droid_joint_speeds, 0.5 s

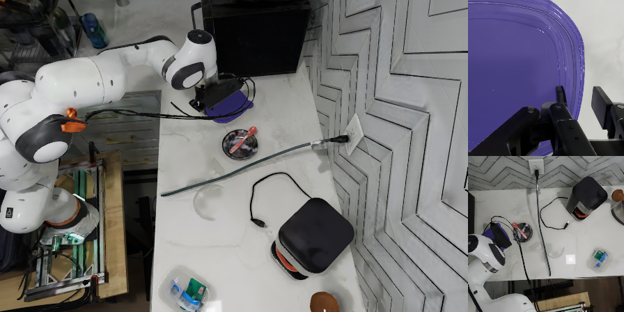R joints -11 15 38 -106 -9 119 -89, 559 248 76, -2 -1 -100, -88 -48 2, 30. Camera 528 -435 1006, 8 45 -89, 98 -21 -1

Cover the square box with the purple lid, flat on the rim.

[-0.10, -0.50, -0.01, -0.08, 0.36, -0.31, -0.22, 0.17]
